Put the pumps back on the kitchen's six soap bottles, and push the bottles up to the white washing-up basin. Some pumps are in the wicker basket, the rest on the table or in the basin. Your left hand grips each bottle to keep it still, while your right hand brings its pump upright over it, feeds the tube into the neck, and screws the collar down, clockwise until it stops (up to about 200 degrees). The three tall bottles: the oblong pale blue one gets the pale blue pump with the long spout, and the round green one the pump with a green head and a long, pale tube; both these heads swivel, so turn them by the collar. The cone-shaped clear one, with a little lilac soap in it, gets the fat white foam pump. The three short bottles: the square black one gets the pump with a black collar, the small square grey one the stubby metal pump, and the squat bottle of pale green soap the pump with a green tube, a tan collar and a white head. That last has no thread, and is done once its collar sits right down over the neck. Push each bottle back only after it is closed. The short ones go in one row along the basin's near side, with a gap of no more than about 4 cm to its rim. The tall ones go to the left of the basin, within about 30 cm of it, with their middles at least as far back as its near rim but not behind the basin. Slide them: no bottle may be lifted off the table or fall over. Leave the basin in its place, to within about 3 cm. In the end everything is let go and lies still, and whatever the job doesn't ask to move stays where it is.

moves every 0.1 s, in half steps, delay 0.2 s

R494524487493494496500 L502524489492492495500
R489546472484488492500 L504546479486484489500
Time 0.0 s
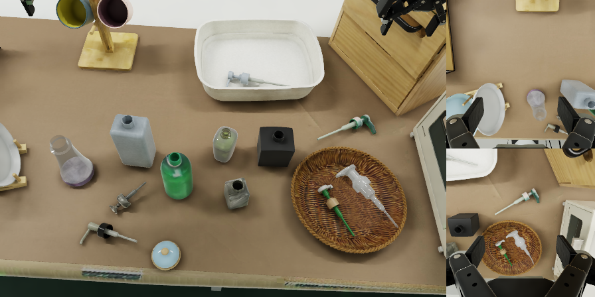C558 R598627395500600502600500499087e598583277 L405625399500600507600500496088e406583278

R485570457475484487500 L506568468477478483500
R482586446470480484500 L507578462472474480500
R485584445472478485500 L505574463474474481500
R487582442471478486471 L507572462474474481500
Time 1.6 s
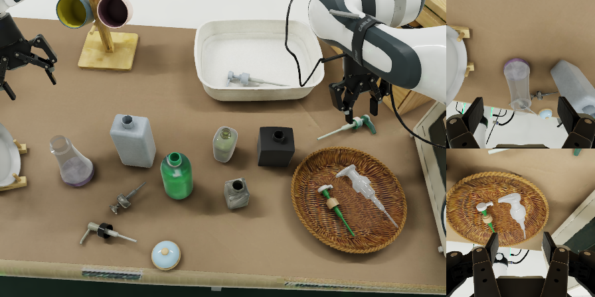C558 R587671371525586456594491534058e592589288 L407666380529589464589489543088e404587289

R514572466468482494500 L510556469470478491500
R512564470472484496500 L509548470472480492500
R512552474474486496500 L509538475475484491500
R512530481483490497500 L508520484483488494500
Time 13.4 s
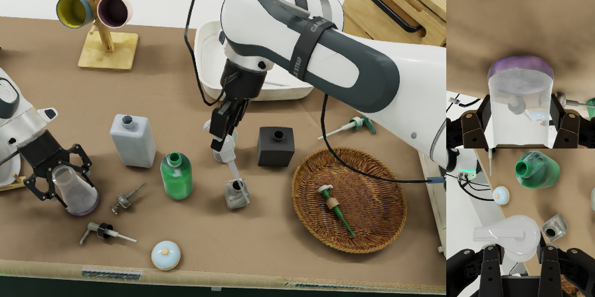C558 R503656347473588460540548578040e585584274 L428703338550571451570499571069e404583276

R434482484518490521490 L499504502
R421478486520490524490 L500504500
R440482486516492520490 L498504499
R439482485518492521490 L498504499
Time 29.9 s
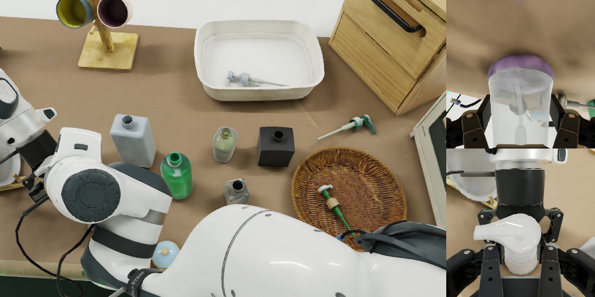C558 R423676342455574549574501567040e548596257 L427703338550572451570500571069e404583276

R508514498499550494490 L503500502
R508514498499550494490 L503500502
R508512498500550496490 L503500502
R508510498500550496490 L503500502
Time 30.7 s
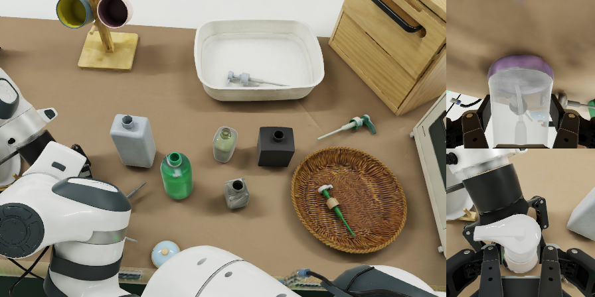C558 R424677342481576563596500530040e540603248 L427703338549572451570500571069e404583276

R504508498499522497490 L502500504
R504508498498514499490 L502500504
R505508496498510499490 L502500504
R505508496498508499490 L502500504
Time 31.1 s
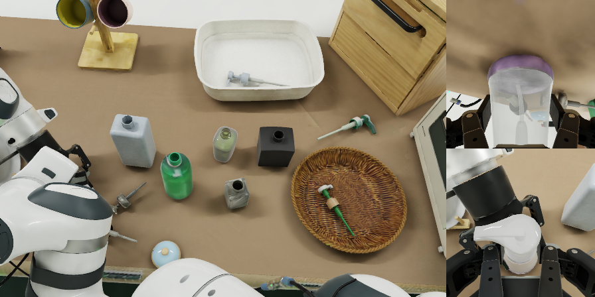C558 R424677342488575565598499520040e537606247 L427703338549572451570500571069e404583276

R505508496498508499490 L502500504
R505508496498508499490 L502500504
R505508496498508499490 L502500504
R505504496498508499523 L502500504
R505502496498508499523 L502500504
R505500496498508499523 L502500504
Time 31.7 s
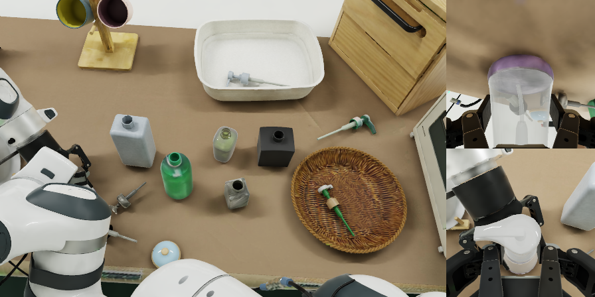C558 R424677342488575565598499520040e537607247 L427703338549572451570500571069e404583276

R502498497497508501514 L502500504
R501486491496506502500 L502500504
R500474488498504503500 L502500504
R508448469498492503510 L502500504
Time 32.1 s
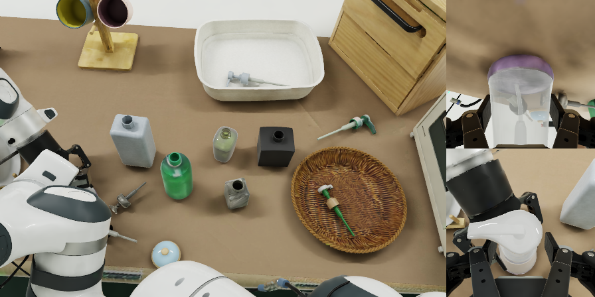C558 R425680342489575565598497519063e537607247 L427703338549572451570500571069e404583276

R514426452496482502510 L502500504
R520408435494468501509 L502500504
R532402428493458500500 L502500504
R537422441493466500500 L502500504
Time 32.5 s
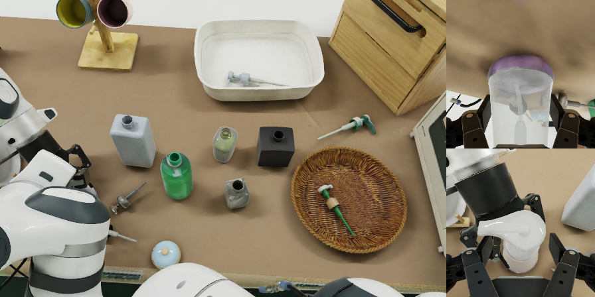C558 R423675339485574565597497525073e539604246 L427703338549572451570500571069e404583276

R541444455488462497500 L502500504
R536460466486456496500 L502500504
R530474479484448495506 L502500504
R528478485483444494506 L502500504
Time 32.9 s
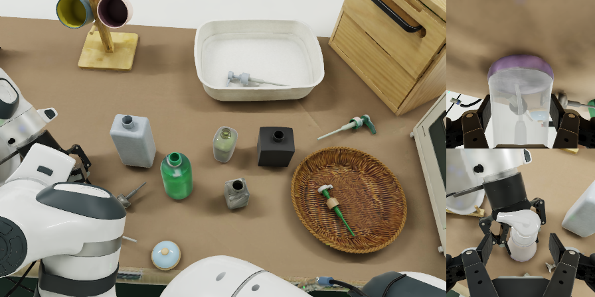C558 R425666334475575561590496543073e548596247 L427703338549572451570500571069e404583276

R529480492483442497505 L502500504
R529478492485440498500 L502500504
R529478492486438500500 L502500504
R527478491487438501500 L502500504
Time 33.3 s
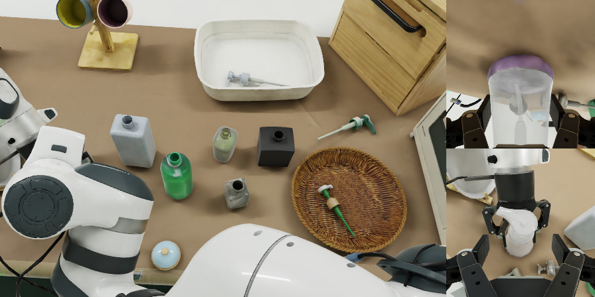C558 R427666336463580548575495566078e554592253 L427703338549572451570500571069e404583276

R527478491491440504500 L502500504
R526478493494440506500 L502500504
R526478493496440507500 L502500504
R525478494496442510500 L502500504
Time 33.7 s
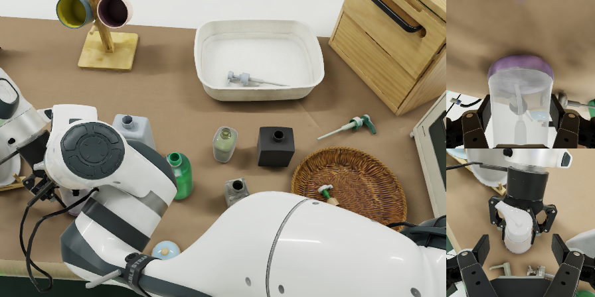C558 R429666338452582531553498585078e558590259 L427703338549572451570500571069e404583276

R521476492499456509500 L502500504
R521476490499458509500 L502500504
R521478485499456509500 L502500504
R519480481497462508500 L502500504
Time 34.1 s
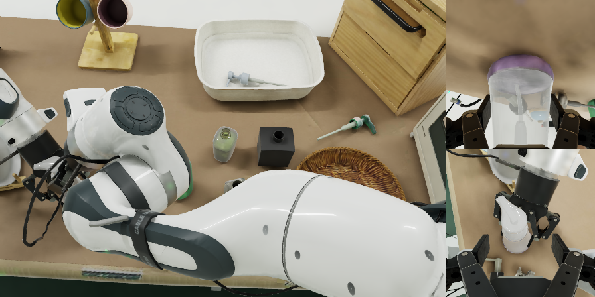C558 R431665340444580519531499595078e561589263 L427703338549572451570500571069e404583276

R520478487497462508500 L502500504
R519476486496460510500 L502500504
R512474484497470508500 L502500504
R507470485497480508500 L502500504
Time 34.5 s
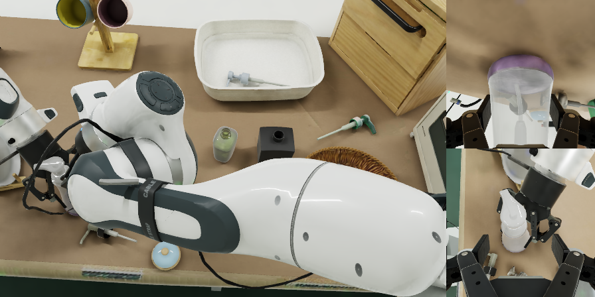C558 R433666341439579509513498599078e563589265 L427703338549572451570500571069e404583276

R502470482496488507500 L502500504
R498470477494492506500 L502500504
R498472480495494504500 L502500504
R500472481495494504500 L502500504
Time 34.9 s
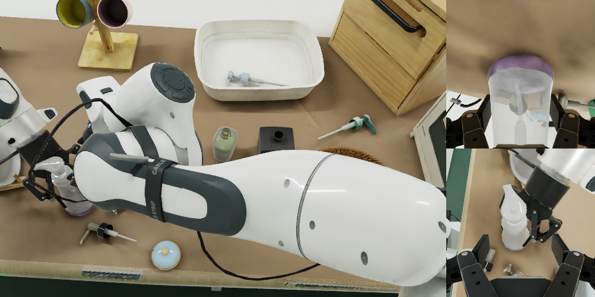C558 R434666341438578506507498600078e564588266 L427703338549572451570500571069e404583276

R501474487495496504500 L502500504
R503482492 L502500504
R504492498 L502500504
L502500504
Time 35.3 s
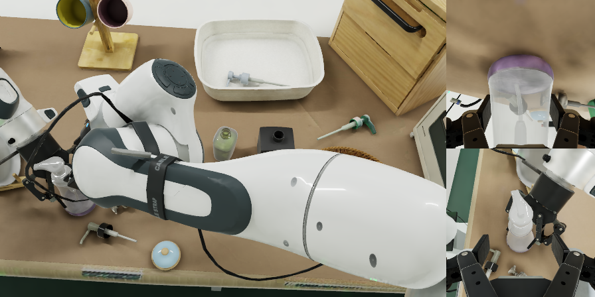C558 R434662339436577503504500600078e565588266 L427703338549572451570500571069e404583276

R500506500 L502500504
R500508500 L502500504
R500508500 L502500504
R500508500 L502500504
R500508500 L502500504
R499506502 L502500504
R499504502 L502500504
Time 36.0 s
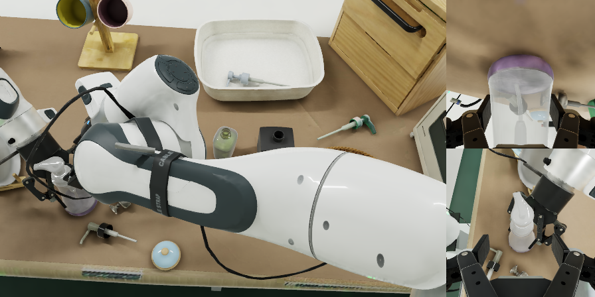C558 R434662339436577502504501600078e566587266 L427703338549572451570500571069e404583276

L502500504
L502500504
L502500504
L502500504
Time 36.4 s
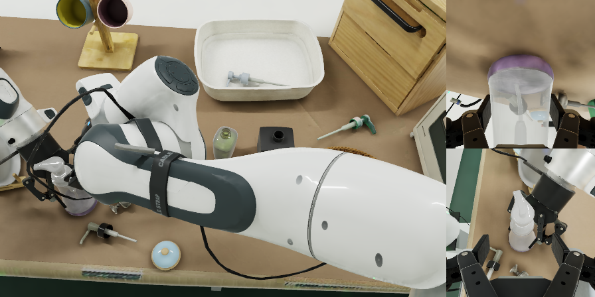C558 R434662339436577502504501600078e565588266 L427703338549572451570500571069e404583276

L502500504
R487516501502500501490 L502500504
R477530502502500501490 L502500504
R464548505502500501491 L502500504
R455556507 L502500504
R453550511 L502500504
R454540513 L502500504
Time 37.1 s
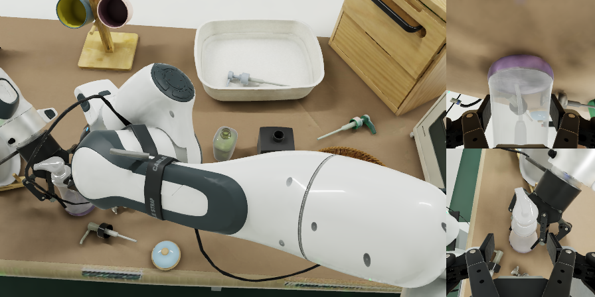C558 R432668338437578502504501600068e563589267 L427703338549572451570500571069e404583276

R457528515 L502500504
R463518514 L502500504
R465512514 L502500504
R469508511 L502500504
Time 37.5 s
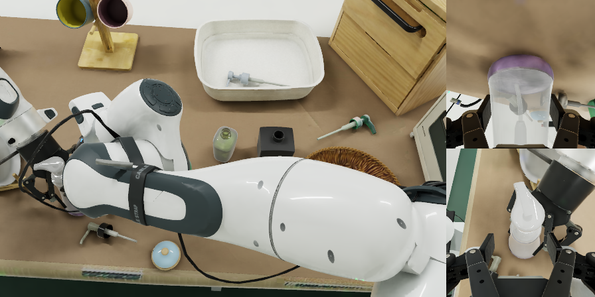C558 R428675338437578502504501600068e558592269 L427703338549572451570500571069e404583276

R472508511 L502500504
R472508511 L502500504
R472508511 L502500504
R474506512 L502500504
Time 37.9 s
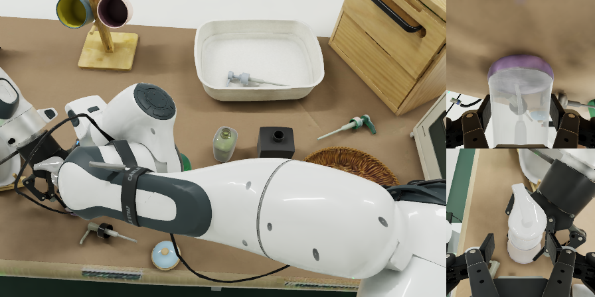C558 R426677338437578502504501600068e556594270 L427703338549572451570500571069e404583276

R479502510 L502500504
R482498510 L502500504
R485494509 L502500504
R485494509 L502500504
